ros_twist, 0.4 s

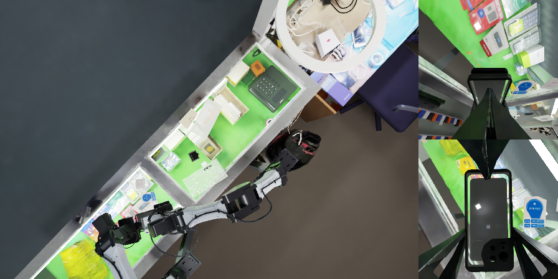R 230 177 33, 23 42 -88, 86 -51 -2, 80. L 276 258 55, -13 -21 -97, 86 -50 -1, 0. Camera 269 -172 1321, 3 -3 -100, -72 -69 0

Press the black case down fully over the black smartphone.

right_twist: {linear: {x: -0.002, y: 0.000, z: -0.009}, angular: {x: -0.03, y: 0.02, z: 0.00}}
right_gripper: {position: 0.062}
left_twist: {linear: {x: -0.001, y: -0.001, z: -0.028}, angular: {x: 0.00, y: 0.00, z: 0.00}}
left_gripper: {position: 0.000}
